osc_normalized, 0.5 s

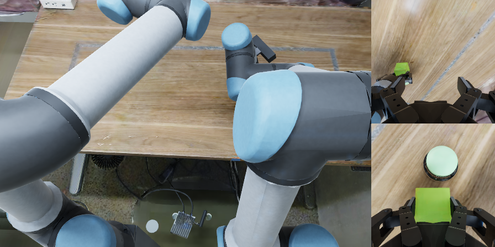R 546 -181 83, 17 -34 -92, -84 -53 4, 50. L 580 52 309, 17 -30 -94, 87 50 0, 85. Camera -46 26 914, 45 2 -89, 4 -100 0

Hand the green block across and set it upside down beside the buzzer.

[-0.059, -0.078, 0.059, -0.109, -0.121, -0.042, 0.75, 0.000, 0.000, 0.000, 0.000, 0.000, 0.000, -1.00]
